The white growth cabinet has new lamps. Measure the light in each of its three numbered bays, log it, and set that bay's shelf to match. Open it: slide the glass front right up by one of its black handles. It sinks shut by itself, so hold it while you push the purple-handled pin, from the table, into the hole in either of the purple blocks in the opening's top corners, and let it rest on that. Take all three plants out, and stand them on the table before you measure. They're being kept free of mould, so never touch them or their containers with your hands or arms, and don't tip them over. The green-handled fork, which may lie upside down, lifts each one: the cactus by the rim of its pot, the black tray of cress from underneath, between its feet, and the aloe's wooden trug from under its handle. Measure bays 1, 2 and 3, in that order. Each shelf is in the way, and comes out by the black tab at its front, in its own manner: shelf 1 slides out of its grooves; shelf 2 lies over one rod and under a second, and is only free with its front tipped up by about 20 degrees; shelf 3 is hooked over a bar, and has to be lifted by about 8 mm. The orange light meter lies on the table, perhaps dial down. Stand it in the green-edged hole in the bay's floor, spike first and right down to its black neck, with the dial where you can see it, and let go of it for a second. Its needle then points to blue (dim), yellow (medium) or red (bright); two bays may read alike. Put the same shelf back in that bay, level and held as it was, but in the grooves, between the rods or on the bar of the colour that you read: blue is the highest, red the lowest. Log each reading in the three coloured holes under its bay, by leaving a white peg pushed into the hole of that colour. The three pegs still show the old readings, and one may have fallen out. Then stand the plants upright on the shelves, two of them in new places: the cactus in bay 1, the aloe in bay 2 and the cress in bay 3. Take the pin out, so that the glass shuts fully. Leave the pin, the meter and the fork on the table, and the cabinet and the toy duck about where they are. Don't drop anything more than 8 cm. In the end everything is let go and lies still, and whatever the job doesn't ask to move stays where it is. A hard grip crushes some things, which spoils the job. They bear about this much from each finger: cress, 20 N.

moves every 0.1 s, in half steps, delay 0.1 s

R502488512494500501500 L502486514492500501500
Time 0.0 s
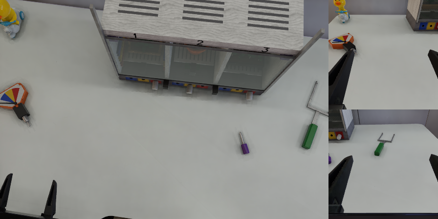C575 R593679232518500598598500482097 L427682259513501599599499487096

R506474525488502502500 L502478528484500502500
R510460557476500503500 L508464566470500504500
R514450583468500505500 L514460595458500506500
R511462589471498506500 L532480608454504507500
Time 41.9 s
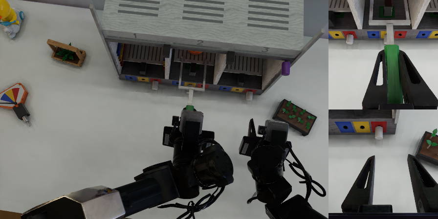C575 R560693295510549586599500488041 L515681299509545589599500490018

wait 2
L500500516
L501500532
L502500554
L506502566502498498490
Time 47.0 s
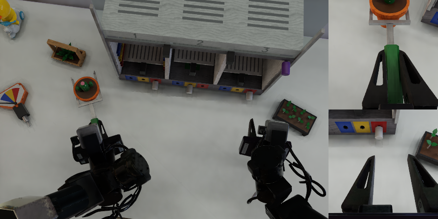C575 R560693295510549586599500488041 L457693294472545585595500531018

L489534524
L495544509
L496552503
L493546497
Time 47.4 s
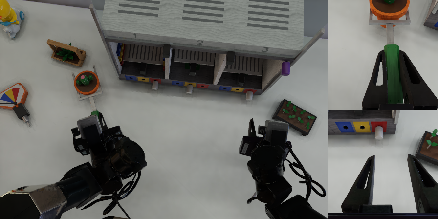C575 R560693295510549586599500488041 L457698299472545585595499532018

L493534497
L495528497
L495528497
L493540495497500505490
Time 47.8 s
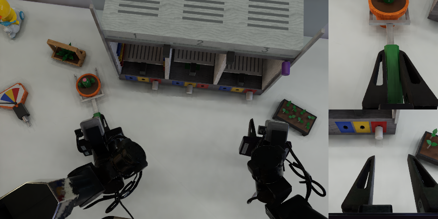C575 R560693295510549586599500488041 L457703299472545585595499532018

L493548495
L493544495497500505490
L493532495497500505490
L493520495497500505524
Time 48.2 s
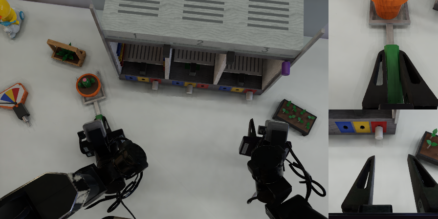C575 R560693295510549586599500488041 L457709299472544585595498532018

L493512495497500505524
L495508495497500505520
L495510495
L495508497
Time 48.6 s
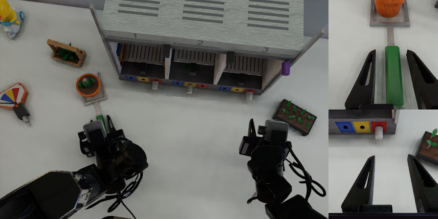C575 R560693295510549586599500488041 L457710299471544585595499533041

L495508497
L497508496
L497506496
L498504498
